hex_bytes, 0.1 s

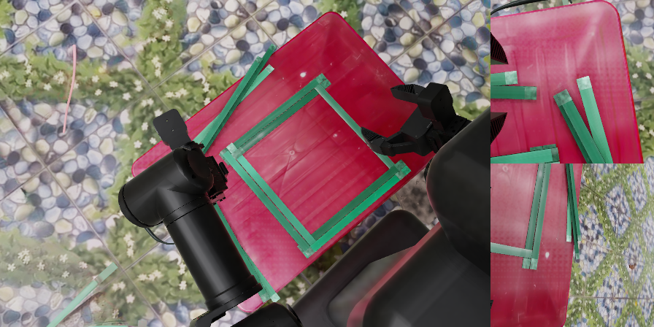R 246 1116 375, -65 59 49, 62 3 79, 94. L -81 1181 233, -4 100 7, 87 0 50, 46. Camera 1230, 0 97 23, 100 0 0

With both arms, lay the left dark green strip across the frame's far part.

8008008008008008000008188008237FF7DE80BA31
